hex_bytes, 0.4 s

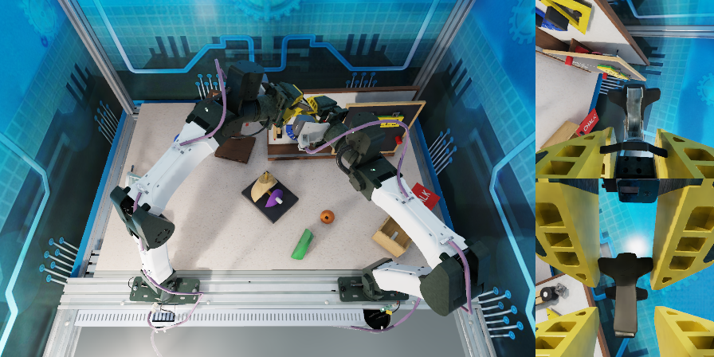R 96 568 528, -58 2 81, 30 -93 23, 38. L 61 559 532, 76 42 51, 35 -91 23, 37. Camera 961, -1 87 50, 100 1 0

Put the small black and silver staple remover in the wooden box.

8017FD7FE814800809959800800800800800800ACD
